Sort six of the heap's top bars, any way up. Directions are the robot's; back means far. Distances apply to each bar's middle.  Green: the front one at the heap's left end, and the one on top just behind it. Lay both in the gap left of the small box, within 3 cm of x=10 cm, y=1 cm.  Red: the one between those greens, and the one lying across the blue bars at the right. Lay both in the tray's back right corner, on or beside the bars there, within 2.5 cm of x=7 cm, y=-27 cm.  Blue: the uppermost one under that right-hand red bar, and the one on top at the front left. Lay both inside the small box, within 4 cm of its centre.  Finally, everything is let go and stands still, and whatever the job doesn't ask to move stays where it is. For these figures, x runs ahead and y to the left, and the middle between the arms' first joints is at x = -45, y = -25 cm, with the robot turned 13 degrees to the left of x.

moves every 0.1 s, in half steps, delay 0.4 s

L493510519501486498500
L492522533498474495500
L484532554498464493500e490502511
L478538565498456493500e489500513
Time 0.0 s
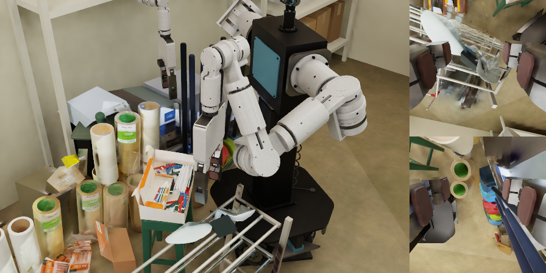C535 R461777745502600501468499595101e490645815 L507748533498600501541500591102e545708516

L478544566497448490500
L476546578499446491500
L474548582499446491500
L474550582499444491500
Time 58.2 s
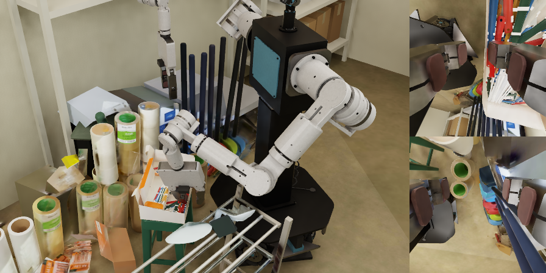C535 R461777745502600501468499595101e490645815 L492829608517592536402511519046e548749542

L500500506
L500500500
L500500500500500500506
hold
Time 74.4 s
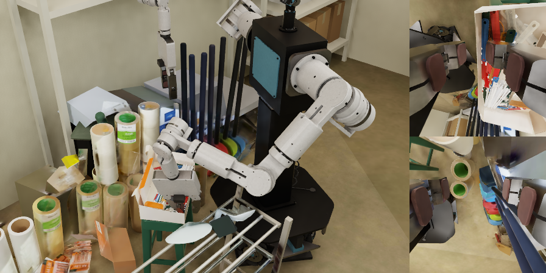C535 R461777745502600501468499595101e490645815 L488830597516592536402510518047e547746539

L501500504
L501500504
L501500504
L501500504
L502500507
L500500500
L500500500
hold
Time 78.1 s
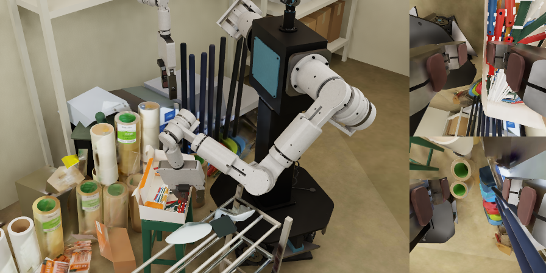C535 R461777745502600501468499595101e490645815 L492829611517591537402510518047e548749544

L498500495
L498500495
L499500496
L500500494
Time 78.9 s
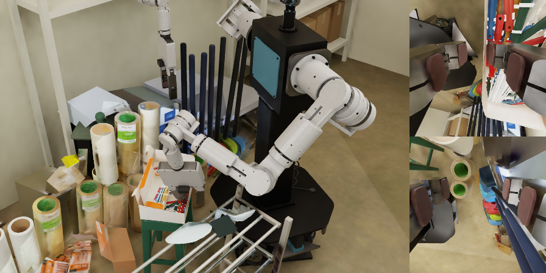C535 R461777745502600501468499595101e490645815 L491830609517592536402510519047e548749543

L498500495
L498500495
L499500496
L501502496
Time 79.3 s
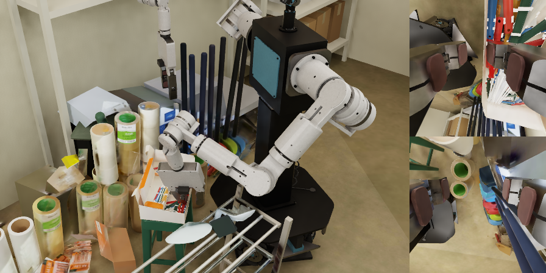C535 R461777745502600501468499595101e490645815 L491830608516592537402510519047e548749543

L499502496
L499502496
L499502496
L499500496
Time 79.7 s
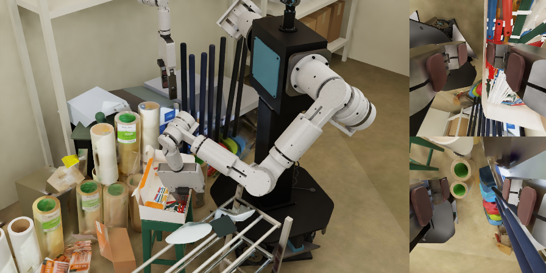C535 R461777745502600501468499595101e490645815 L491830607517592536402510519047e548749542

L499500496
L499500496
L499500496
L499500496
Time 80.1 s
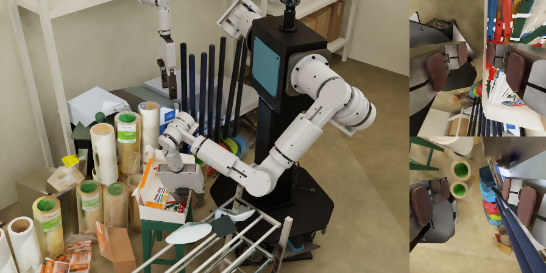C535 R461777745502600501468499595101e490645815 L491830607517592537402510519047e548749542

L498500493
L498500493
L499500496
hold
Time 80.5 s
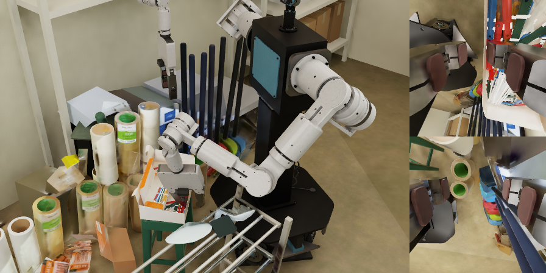C535 R461777745502600501468499595101e490645815 L491830606517591537402510519047e548749541

hold
hold
hold
L499500497
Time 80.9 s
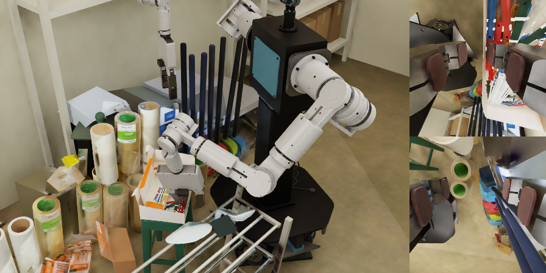C535 R461777745502600501468499595101e490645815 L491830606516591537402510519047e548749541

hold
L499500497
L499500496
L499500496
L500500500
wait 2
L499500502
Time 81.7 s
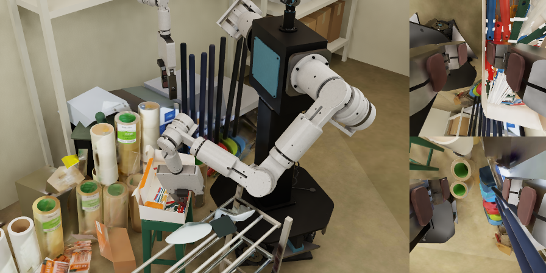C535 R461777745502600501468499595101e490645815 L490830605516591537402509520047e548749541

L499500504
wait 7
L501488498
L500478494
L491486497
L481496499
L481500499
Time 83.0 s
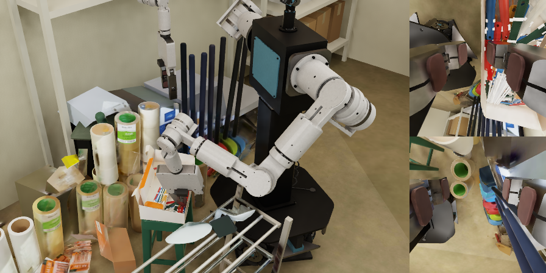C535 R461777745502600501468499595101e490645815 L490829606516591537402510519047e548748541

L484500498
L491504501
L497508501
L500506506
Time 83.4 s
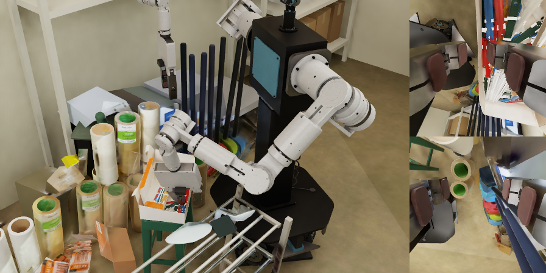C535 R461777745502600501468499595101e490645815 L488827605516591537402510519047e546746541

L500502513
L499496515
L498492516
L498494510
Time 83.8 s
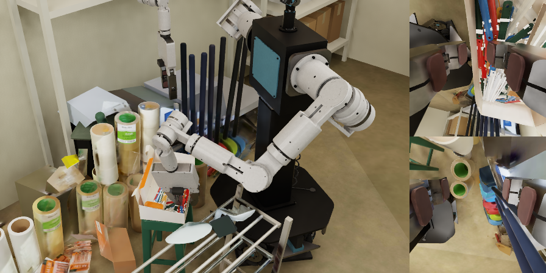C535 R461777745502600501468499595101e490645815 L486828605516591537402509519047e545745542

L501498504
hold
hold
L501500503496498501500
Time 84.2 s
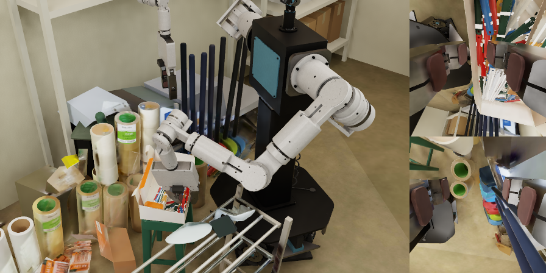C535 R461777745502600501468499595101e490645815 L486827607516591537402510518047e545745544

L503502503492494499500
L502502505491494501500
L503502503491494501500
L505502504490494498500
L504502506490494498500
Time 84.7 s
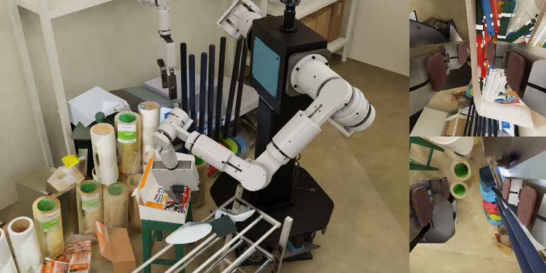C535 R461777745502600501468499595101e490645815 L486828607516592535402511516047e544745544

L501502504496496501500
L502502501
L501504498
L501506498
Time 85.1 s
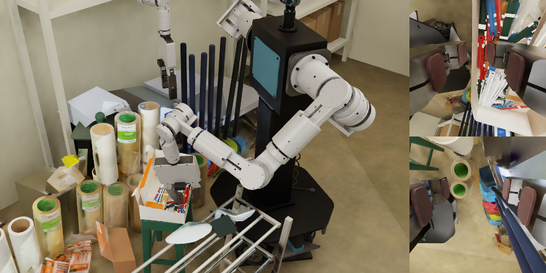C535 R461777745502600501468499595101e490645815 L487828608515595529401512510047e544746546

hold
L500502500
L500504500
hold
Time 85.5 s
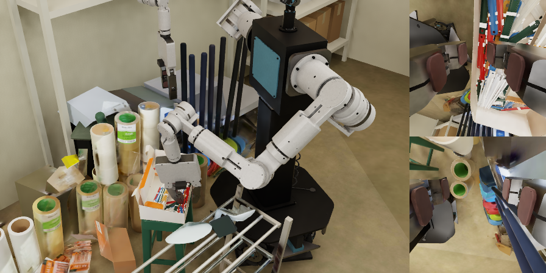C535 R461777745502600501468499595101e490645815 L487828608514595528401512509047e544746547

L502502501
L500504500
hold
L500502500
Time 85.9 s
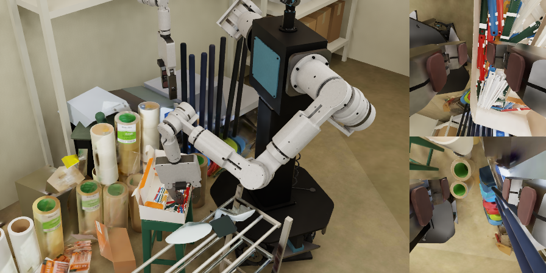C535 R461777745502600501468499595101e490645815 L487829608514595528401512509047e544747547

L500504500
L500502500
hold
hold
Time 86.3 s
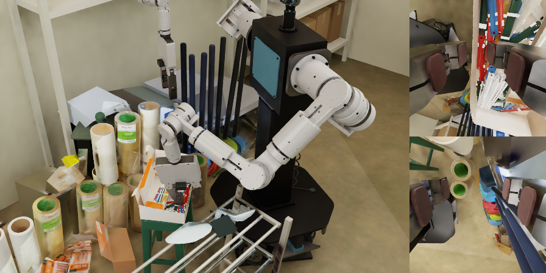C535 R461777745502600501468499595101e490645815 L487829608514595528401512509047e544747547

hold
hold
L501500498
L499500496
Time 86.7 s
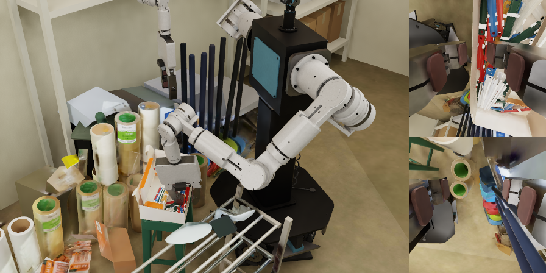C535 R461777745502600501468499595101e490645815 L487830608514595528401512509047e544747547

L499500496
L501502496
hold
L501504498
L500500500
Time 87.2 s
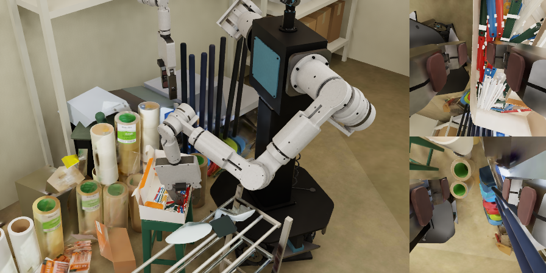C535 R461777745502600501468499595101e490645815 L487830608514595528401512509047e545747547

L500500500
hold
L500498500
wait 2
L501498498
L499498496
hold
L499500497
L499500496
L499500496
L501502496
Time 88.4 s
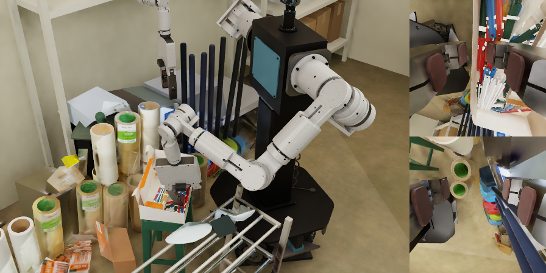C535 R461777745502600501468499595101e490645815 L487830608514595528401512510047e545747546

L501500496
L499500496
L499500496
L500500494
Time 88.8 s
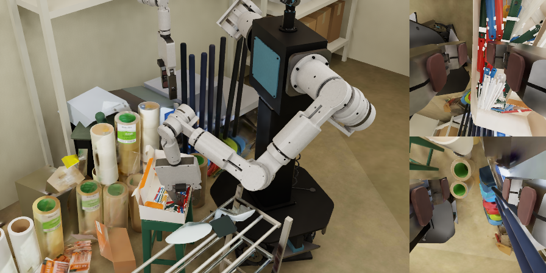C535 R461777745502600501468499595101e490645815 L487830607514595528401512510047e545747546

L500500500
L500500500
hold
hold
